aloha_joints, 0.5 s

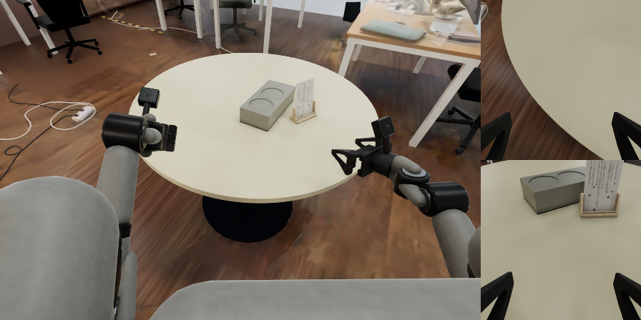R joints 22 32 20 -130 23 29 -33, 545 -249 111, 84 46 -31, 48 -88 -1, 89. L joints 3 19 7 -134 7 78 -2, 568 287 136, 74 14 -65, 0 -98 -20, 89. Torso joints 578. Base. Camera 66 57 558, 69 -1 -72, -1 -100 1
[0.047, 0.335, 0.128, -2.337, 0.116, 1.364, -0.043, 0.99, 0.385, 0.565, 0.350, -2.268, 0.402, 0.507, -0.582, 0.99, 0.578, 0.000, 0.000, 0.000]

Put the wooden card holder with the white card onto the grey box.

[0.047, 0.335, 0.128, -2.337, 0.116, 1.363, -0.043, 0.99, 0.385, 0.565, 0.350, -2.268, 0.401, 0.507, -0.582, 0.99, 0.578, 0.024, -0.003, 0.011]
